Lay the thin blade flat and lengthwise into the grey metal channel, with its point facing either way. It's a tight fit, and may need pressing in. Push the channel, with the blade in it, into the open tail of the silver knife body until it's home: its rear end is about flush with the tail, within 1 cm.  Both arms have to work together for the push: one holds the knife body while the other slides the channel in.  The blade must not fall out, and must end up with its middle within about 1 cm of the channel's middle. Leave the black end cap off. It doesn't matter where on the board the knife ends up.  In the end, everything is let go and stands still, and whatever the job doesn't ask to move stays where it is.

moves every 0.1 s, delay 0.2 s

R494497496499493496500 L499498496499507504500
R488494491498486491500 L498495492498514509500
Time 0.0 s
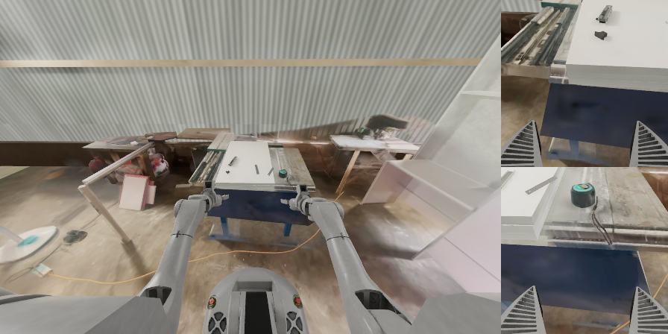C534 R566669410500566575600501500119e557607264 L452664413499563577600499503119e441606265 E500533

R490494488497484489500 L492494489497516512500
R492494487496484489500 L490494489497516512500
R492493488497484488500 L490493490497516512500
R493490491498484488500 L490492491497516512500
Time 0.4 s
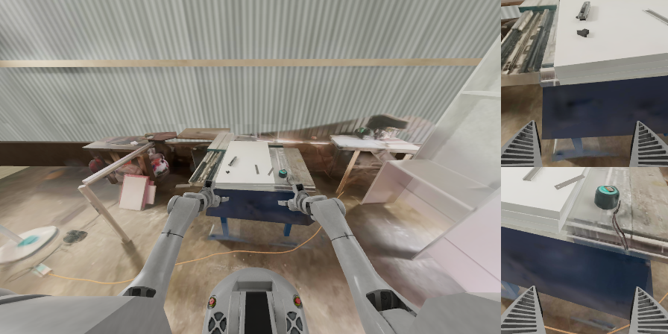C534 R560667406493569572598491519119e565608264 L453662410506566575598509484119e431604266 E500533

R493490490497484488500 L490491492497516512500
R494489491497484488500 L489491492498516512500
R493489492498484489500 L489490492498516512500
R494489493498484489500 L491490493498516512500
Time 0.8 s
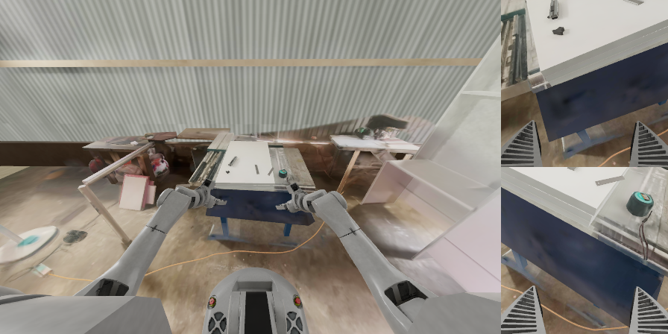C534 R554664401487573567588478542119e578607265 L451660405513571569589522461119e417596268 E500533

R493489493498484488500 L491489494498516512500
R495487494499484488500 L491489494499516512500
R494486494499484489500 L490488494499517512500
R494486494498484489500 L492489493498517512500
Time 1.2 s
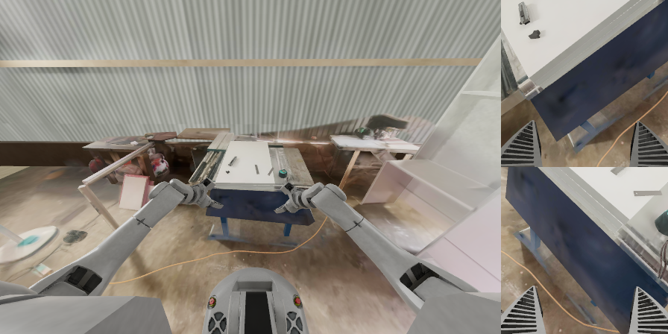C534 R549661396482578560571468563119e590602271 L450657400517576563573532440119e405585272 E500533

R494486495498484489500 L491488494498516512500
R495484497499484489500 L492487495499516511500
R493484497499484489500 L492487495499517511500
R491483498500484489500 L493488494498517511500
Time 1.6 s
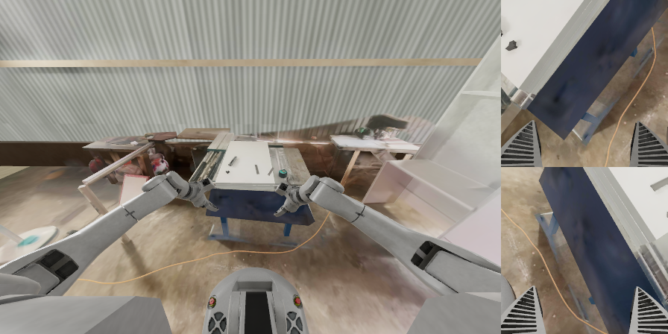C534 R544659390480583552549463579119e601594279 L448655396519581555551539424119e397573276 E500533

R490482499500484489500 L493487495498516511500
R489482499500483490500 L493487495499516511500
R488481500500483490500 L494488494499517511500
R488483498499483490500 L494489493498517511500
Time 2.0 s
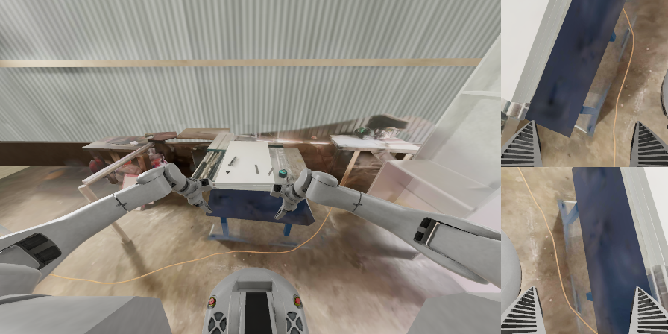C534 R539656386482588544523460589119e606585288 L446652392519586547525542413119e393563279 E500533

R487482498499484490500 L494488494498516511500
R487482498500484490500 L494488495498516511500
R485483498499483490500 L494488494498517511500
R484484496499482490500 L494488494498517511500e498478509
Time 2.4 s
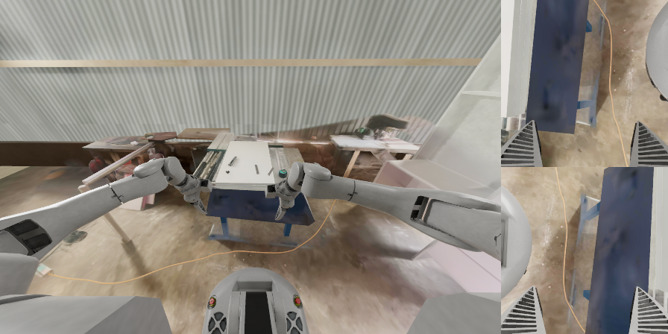C534 R535652382486592537495462592119e607576297 L445649388516591539497540408119e391556282 E500533

R485484497499483490500 L494489494498517511500e498478510
R485485496499483490500 L493484497499516511500
R485486496499483490500e491468526 L494486496499516511500
R485487495499483490500e489464527 L495490493498517511500
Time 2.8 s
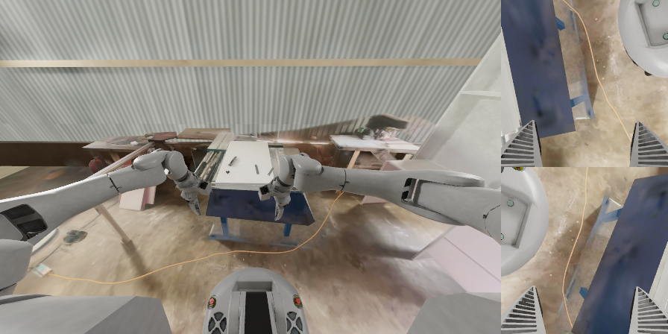C534 R529647377491595531468468589119e605568306 L443646383510594532470533411119e390549285 E500533

R484481500499483491500 L496490493498517511500
R484483496498483490500 L496490493498517511500e501481510
R485488492498483490500 L497490492498517510500e501478511
R485488493498482490500e480467521 L494482498499516510500
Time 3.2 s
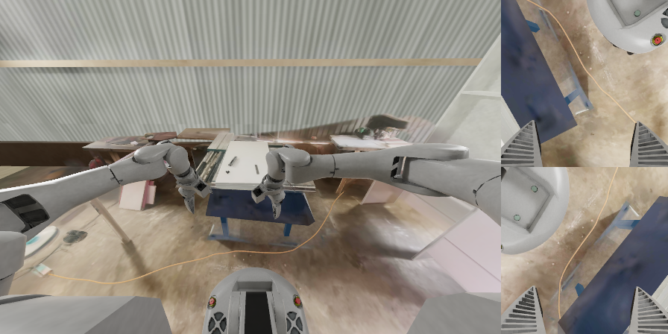C534 R524643374498596526444477579119e600556314 L441643379502596526445523420119e391545288 E500533

R491492498499489494500e487469516 L496488500500510506500
R490487503501491495500 L497487503501509506500
R491491498500490493500 L496492498499510507500e503480509
R491494494499489493500 L497488501500510506500
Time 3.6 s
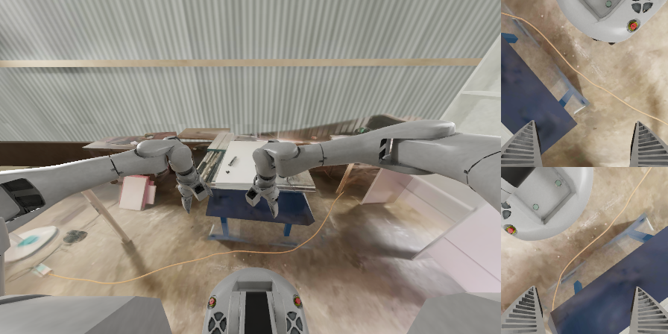C534 R519640371504597524427487567119e593547321 L440641376496597523428514432119e391538291 E500533

R495496498499493496500e489476508 L499487506501506503500
R496497499499495497500e490472508 L499494500500505503500e502487505
R494491503501495497500 L498496498499505504500e503487506
R494493501500494497500 L500490504501505503500
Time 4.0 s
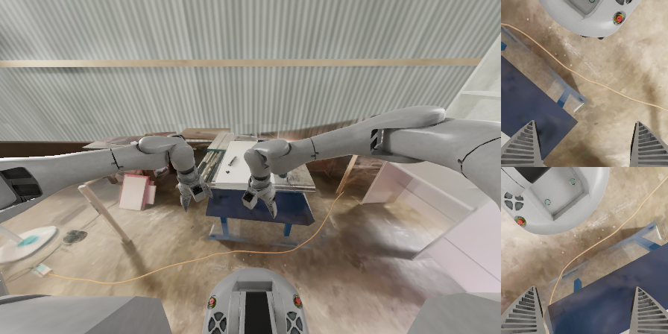C534 R517639368509597522419494559119e588541324 L439639374492597522420507440119e392532294 E500533

R497497497499495497500 L501493501500505503500
R498498497499495497500e489477505 L499497498499505503500
R498499497499495497500e487472505 L499495500500505503500
R495492503501495497500 L499496499500504503500
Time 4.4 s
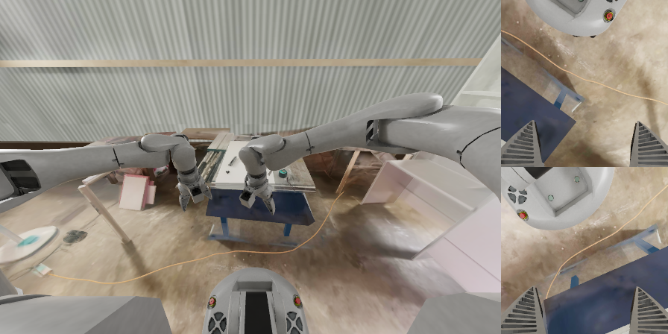C534 R515638367511597522415497553119e585535326 L439638373489597522416503445119e393529295 E500533

R497495502501497498500 L500496501500503502500
L500496503
hold
hold
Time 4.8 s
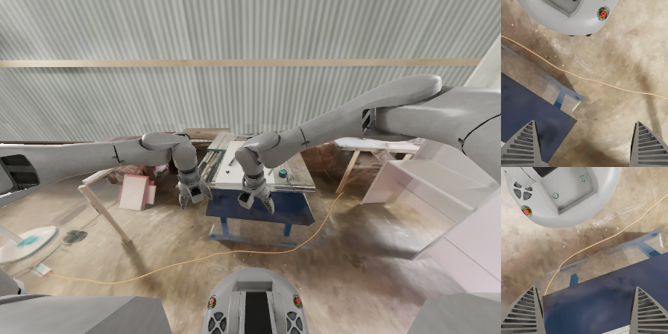C534 R514636367512596523413499549119e581529327 L439637373487597522414500449119e394527296 E500533

hold
B505500499
B510500497
B515500497
B519500496
B521500496
B522500496
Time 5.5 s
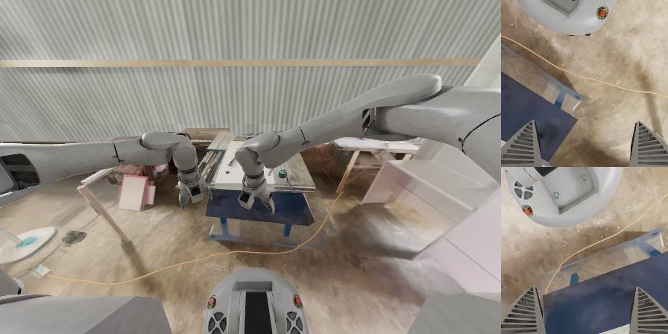C534 R514636368513596523413500548119e581529327 L439636374487597522414500449119e394527297 E500533

B522500496
B522500496
B522500496
B522500496
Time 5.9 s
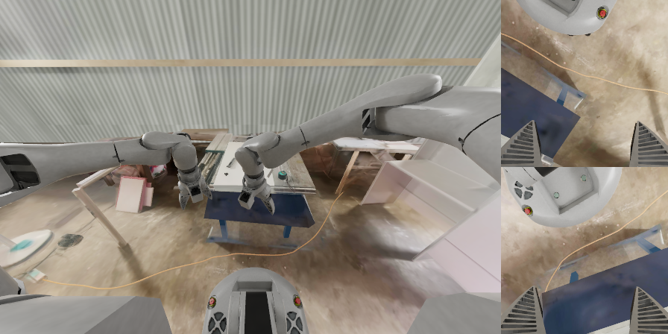C533 R512632365513596523413500549119e579525324 L436632372487597522413500450119e391522295 E500533

B522500496
B522500496
B522500496
B522500496
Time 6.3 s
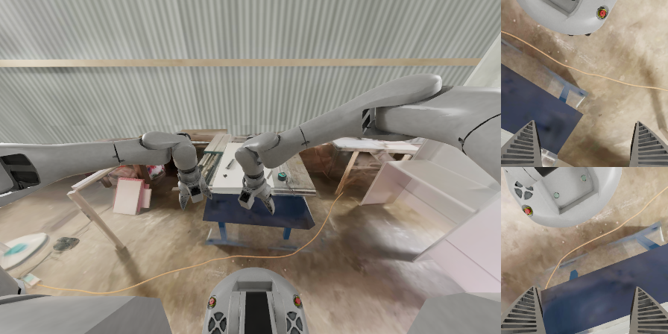C533 R513632365513596523413500549119e580524324 L438632372487597522413500450119e392522295 E500533

B522500496
B522500496
B522500496
B522500496
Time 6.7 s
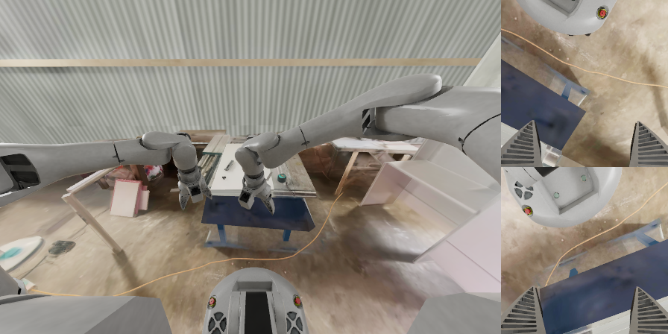C534 R511635365513596523413500550119e578527324 L436635372487597522413500451119e390525296 E500533

B522500496
B522500496
B522500496
B522500496
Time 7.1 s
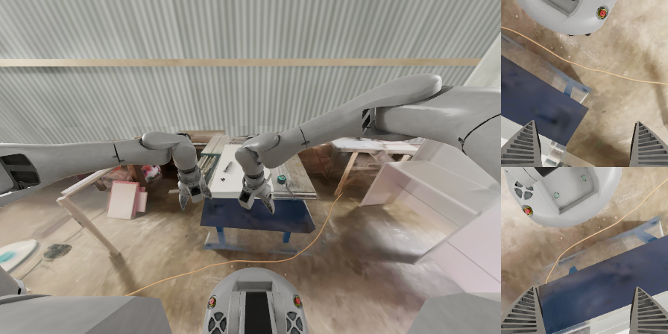C533 R511631366513596523413500549119e578524326 L435631373487597522414500450119e390522296 E500533

B522500496
B522499496
B522499496
B522499496
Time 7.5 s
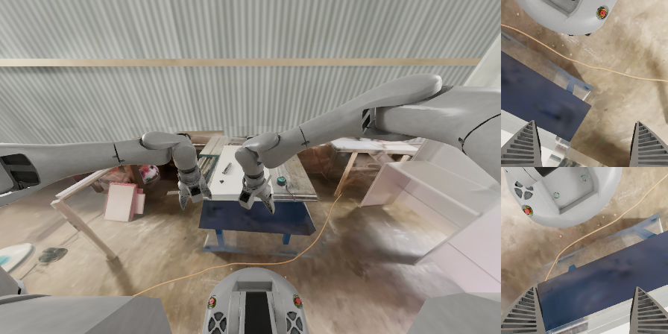C533 R511631366513596523413500549119e578523325 L435631372487597522413500450119e390521295 E500533

B522499496
B522499496
B522499496
B522499496
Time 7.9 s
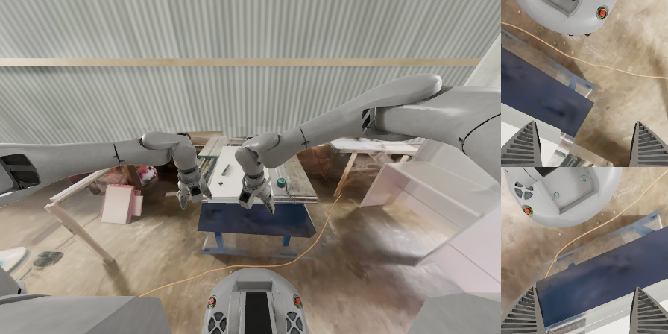C533 R512628365513596523413500550119e579520323 L436628372487597522413500451119e390518296 E500533

B522499496
B522499496
B522498496
B522498496
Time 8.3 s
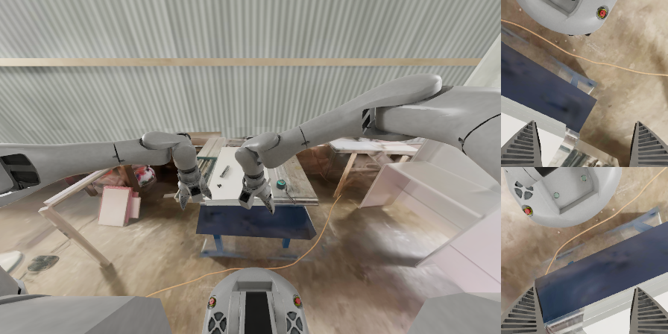C533 R510635368513596523413500549119e577528327 L435635375487597522413500450119e389526298 E500533

B522498495
B522499495
B522499496
B522499496
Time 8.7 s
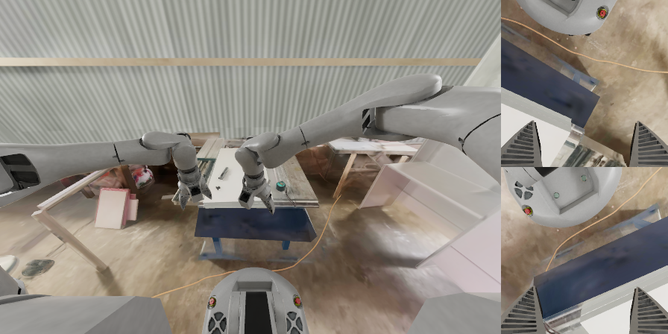C533 R511631364513596523413500549119e578524323 L436631371487597522413500450119e390522294 E500533

B522499496
B522499496
B522498496
B522498496
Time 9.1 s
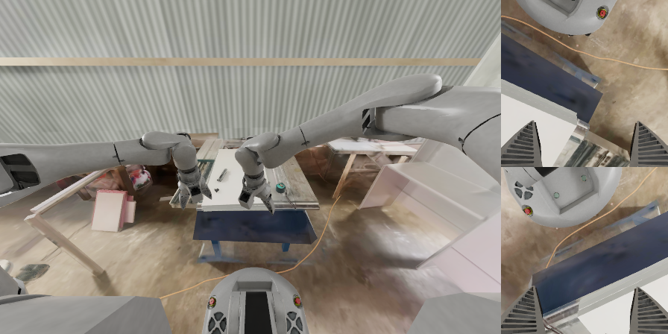C533 R512633362513596523413500550119e579525321 L436633369487597522413500451119e390523293 E500533

B522498496
B522499496
B522499496
B522499496
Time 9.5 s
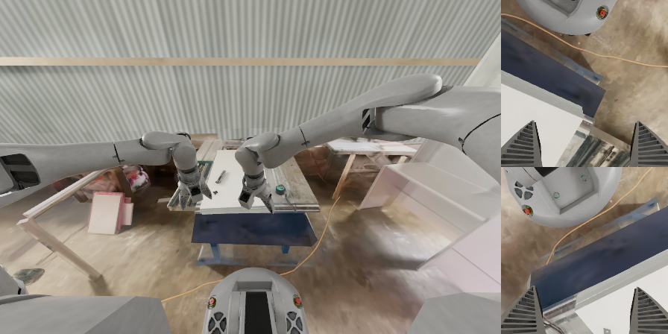C534 R510634365513596523413500550119e577527324 L435634373487597522413500451119e389525297 E500533

B522499496
B522499496
B522499496
B522498496
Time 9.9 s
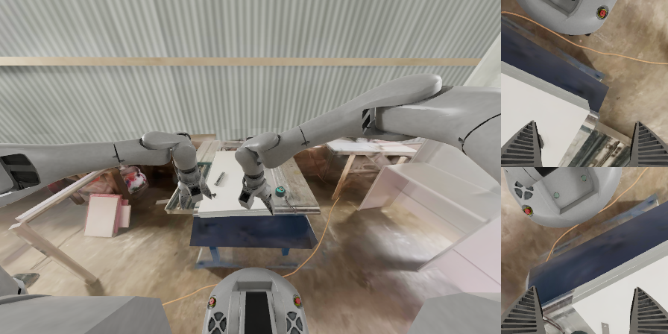C534 R516639366513596523413500549119e583531326 L440639373487597522414500450119e395529296 E500533

B522498496
B522498496
B522499496
B522499496
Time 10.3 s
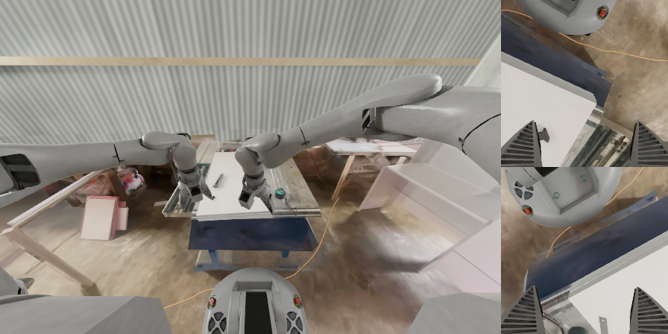C533 R515634366513596523413500549119e582527325 L439634372487597522413500450119e394525295 E500533

B522499496
B522499496
B522499496
B523499496
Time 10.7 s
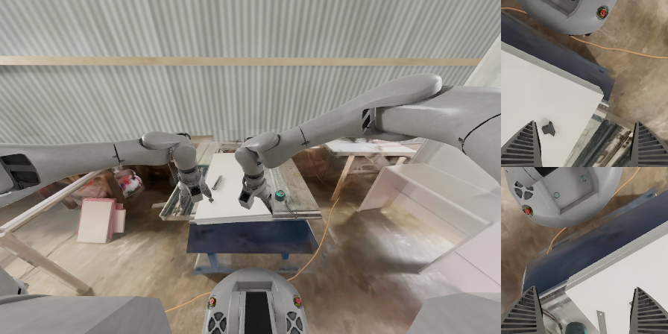C533 R512631365513596523413500550119e578524324 L436631372487597522413500451119e390522296 E500533

B523499496
B523499496
B522498496
B522498496
